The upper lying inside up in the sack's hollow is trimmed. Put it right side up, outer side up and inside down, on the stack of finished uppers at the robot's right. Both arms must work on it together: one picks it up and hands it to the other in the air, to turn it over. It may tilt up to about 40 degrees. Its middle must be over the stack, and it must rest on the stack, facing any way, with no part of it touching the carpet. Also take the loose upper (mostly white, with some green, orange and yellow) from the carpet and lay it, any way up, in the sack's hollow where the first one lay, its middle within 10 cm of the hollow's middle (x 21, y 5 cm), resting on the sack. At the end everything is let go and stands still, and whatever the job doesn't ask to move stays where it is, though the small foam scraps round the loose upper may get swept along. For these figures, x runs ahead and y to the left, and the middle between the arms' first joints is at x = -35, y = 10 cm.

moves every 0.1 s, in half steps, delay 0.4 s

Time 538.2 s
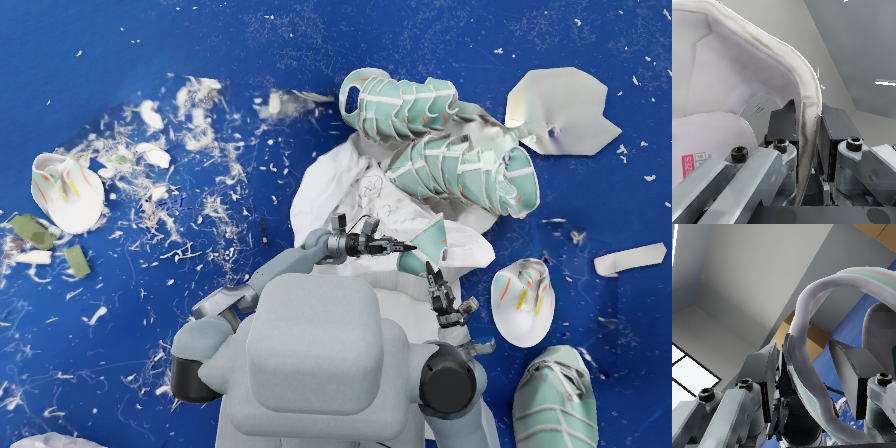C570 R562760321471476592552577537030e576731175 L555759327582447481445432452011e426779284

R498498500500500500490
L502500498502500500540
L500502498502500500540
L498504498500500500534
L496506500500500500514
L476518505e480490515
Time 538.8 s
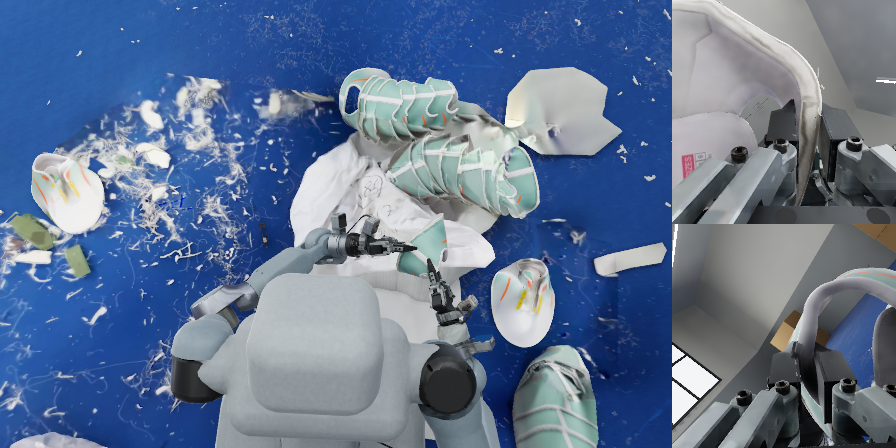C570 R562760322471476592552577537010e576731175 L555759327582447480445432452015e426778285

L459530509e468486516
R505504495498500496490 L447540512
R511508489493500493490 L445538515500500504500
R523518477486502484490 L442536517501494508500
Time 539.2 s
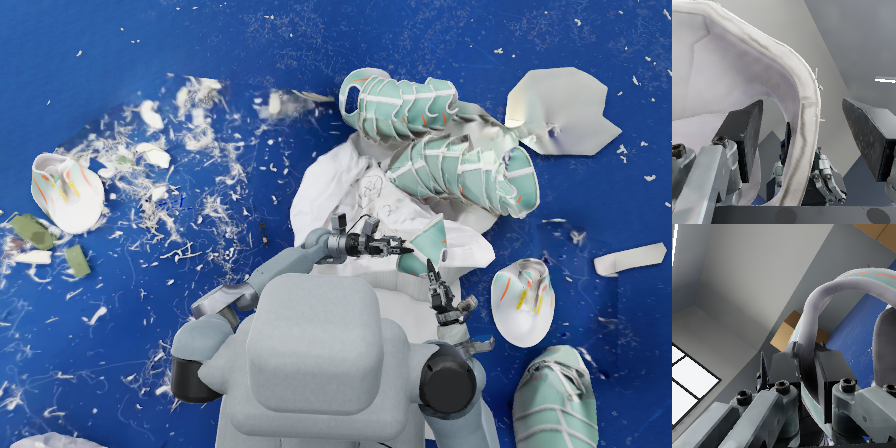C570 R562760322471476592552577537010e576731175 L554759327582446480444433452052e425778285

R532524466481502478490 L437532516501490512500
R539528457477504475490 L435524512502488516500
R543530455475504473490 L435516512502486518500
R543530455474504471490 L435510510502484518500
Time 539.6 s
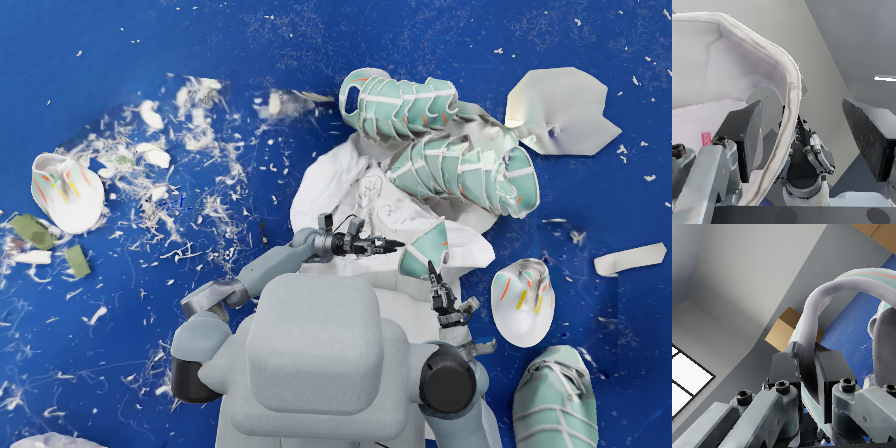C570 R563761320470480593555577534010e576727173 L543766329583448480445432451052e418775286

R543532455474504471490 L434510508502484520500
R543530455477504473490 L434508508505482522500
R545530454477504473490 L433506510505482522500
R545530454477504473490 L434506506503482522500
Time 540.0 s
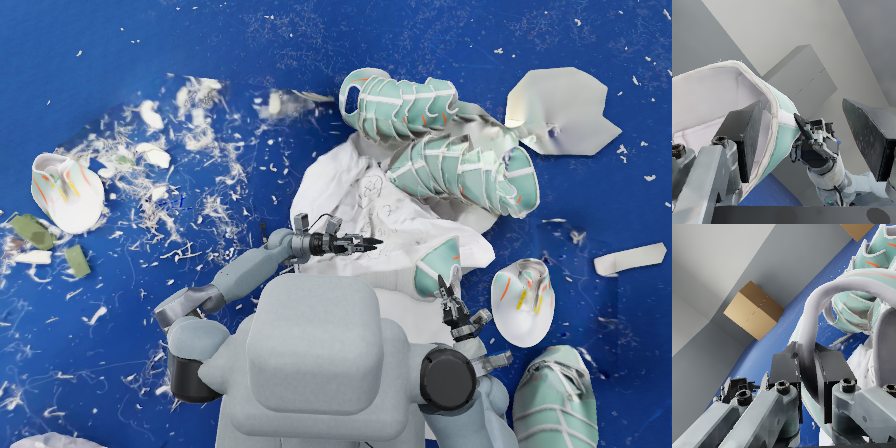C570 R571768311471502596569570520010e576712169 L530771332590459488459427445052e403771281

R543530455477504475491 L434508508505482524500
R543532455477504475491 L434506506505482524500
R543534457479504476491 L434506508505482522500e444446450
R543534457479504478491e469480496 L436508506503482522500e448442452
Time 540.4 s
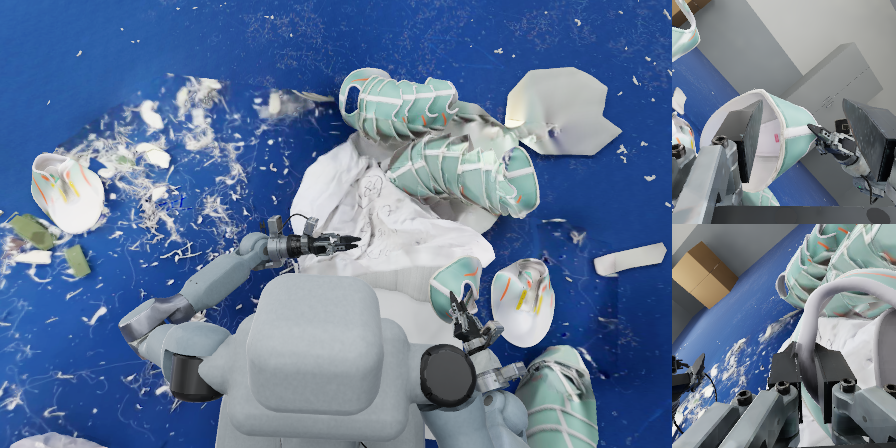C570 R579775302476524594582557506010e573697167 L517774335597474500479423440052e387763272

R543534457479504478491e467488494 L434510508503480524500
R546532460483504478491 L434508508505482524500
R542534461483502478491 L436508506505484524500
R545538456481504480491 L434508506503482524500
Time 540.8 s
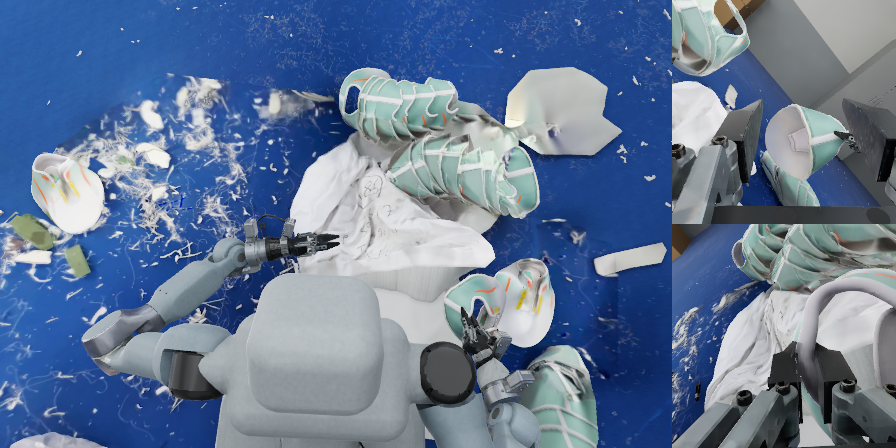C570 R588782293485543589591541496010e569688167 L503776337599491513501423436052e374751263

R545538456484504482491 L434508506503482524500
R545540456484504482491e483508496 L436510506503482524500e468412486
R545540456484504482491e483512496 L438512505503482524500e473406493
R546538462486504484491 L438512503503484524500
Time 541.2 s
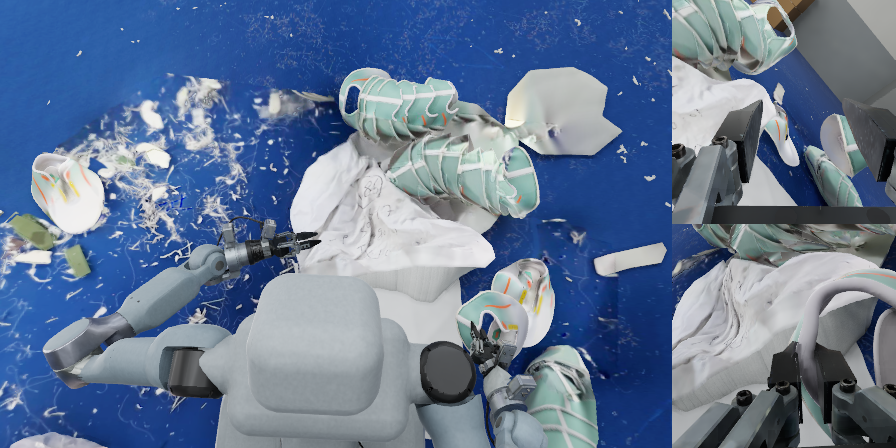C570 R596789284494556583596526489010e565685166 L489779340596508527524427436052e364736257

R546540462486504484491 L436512504503484524500
R544542460486504484491 L444510505502486520500
R540542461486502486491 L454510500500488518500
R540544461486502486491 L476508499499494510500
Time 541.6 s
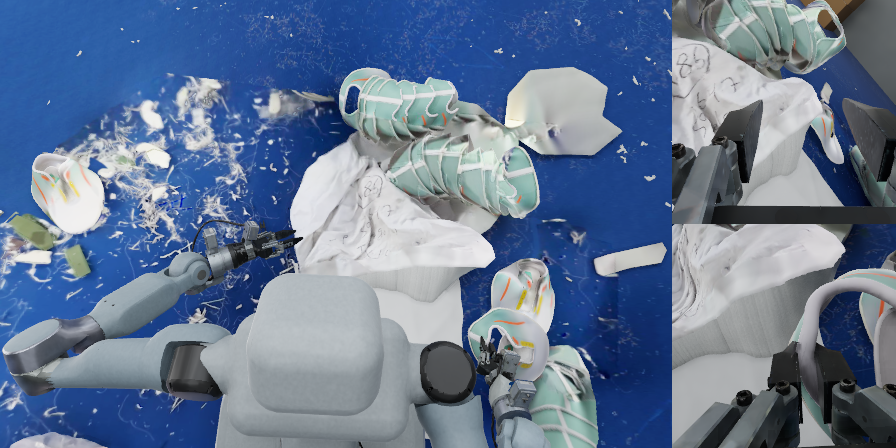C570 R604798275504566575598511485010e563685165 L476781343588523541545435439052e358716256

R542544461488502485491 L497506492
R542544461488504485491 L502504496
R544544460486504486491 L502502496
R540544461488502487491 L502502496
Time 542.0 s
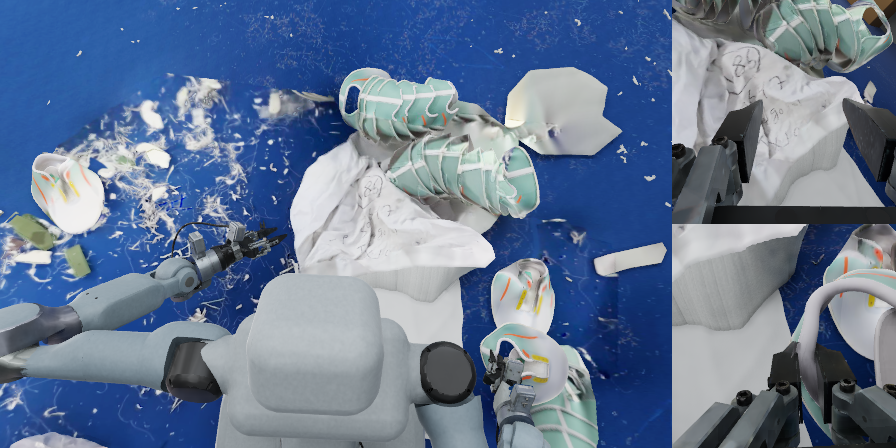C570 R613806267514572568598498483010e563687165 L465783345580533550560443443052e355698261

R540542463488502487491 L500502496
R542544461489504489491 L500504498
R542544463491502489491
R542548461493502491491e527522505
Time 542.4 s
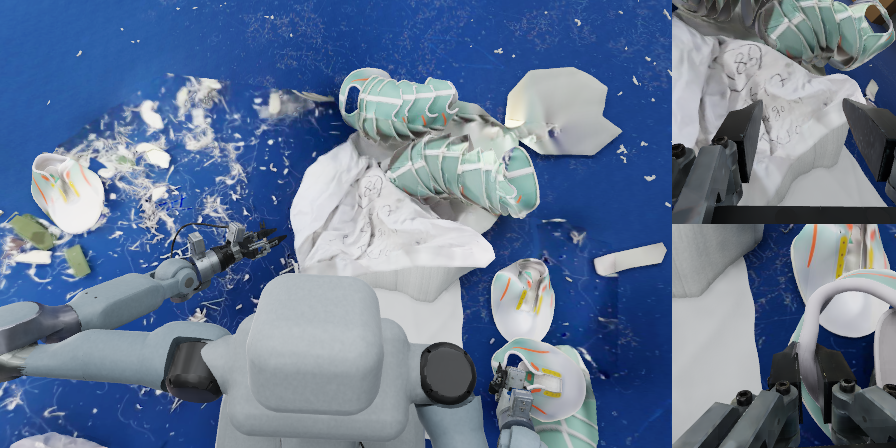C570 R621815259523576560597485482010e564691165 L465783344580534550560443443052e356696261

R542548461493502493491e531520506
R542548461493502493491
R542546461495502493491
R540548463
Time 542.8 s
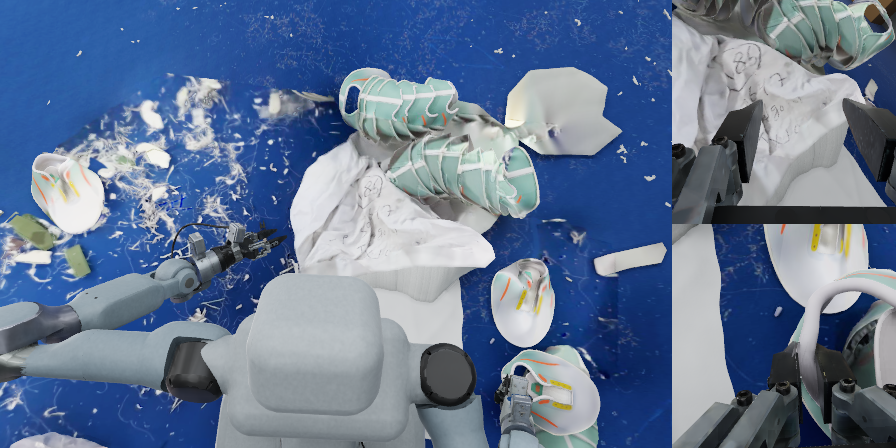C570 R629823251530578554595476482010e567696165 L465783344580534550560443443052e356697261

R542548463
R527530477e525516509
R526526479e523514507
R524528479
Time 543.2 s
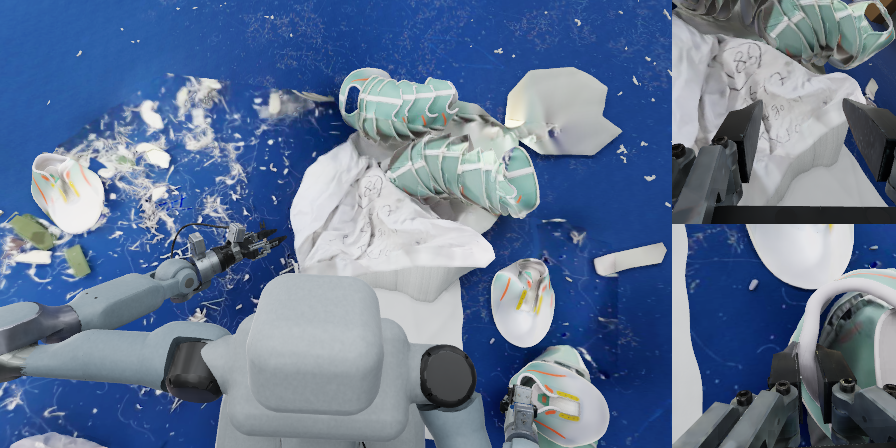C570 R636832244534579551594471482010e571701167 L465783344580534550560443443052e355697261

R525530475
R518520486
R515516490
R515516490
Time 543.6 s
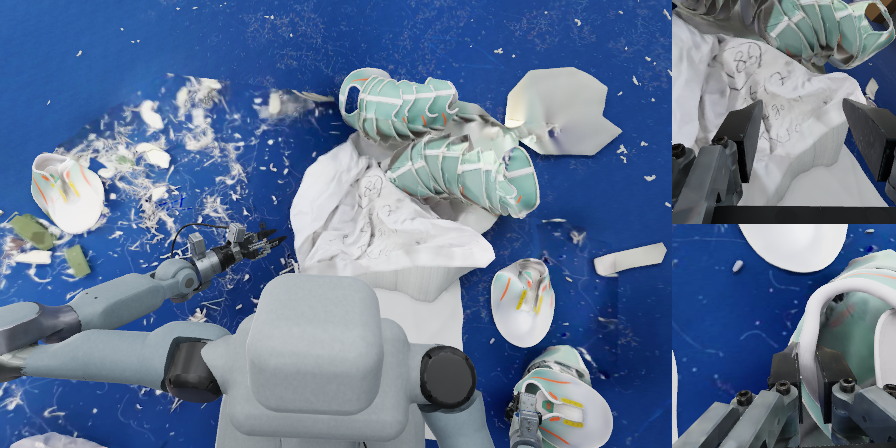C570 R642839239534579551594471482010e575705168 L465783344580534550560443443052e355697261

R515514490
R513512492
R511510495
R509510493
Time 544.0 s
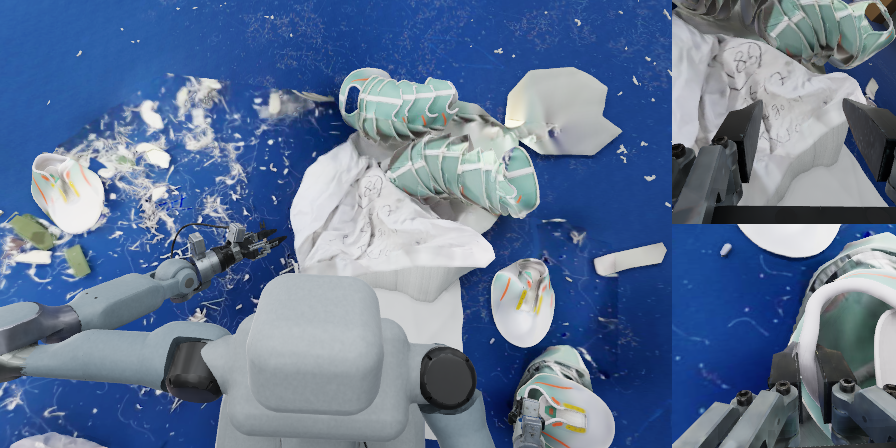C570 R645843236534579551594471482010e576708169 L465783344580534550560443443052e355697261

R511510493
R511510495
R508504499
R504502500
